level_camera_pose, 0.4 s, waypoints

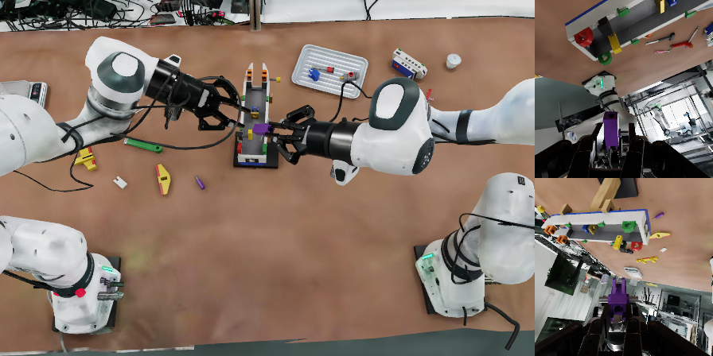R 16 803 505, -76 46 45, -34 30 -89, 22. L -58 821 551, 88 45 -18, 33 -30 89, 35. Camera 1221, 0 90 43, 100 0 0
R504701376424546545466530411022 L486705388588545482533470589035

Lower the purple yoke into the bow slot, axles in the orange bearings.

R503701377424547545466530411000 L481707410589538476521510597035
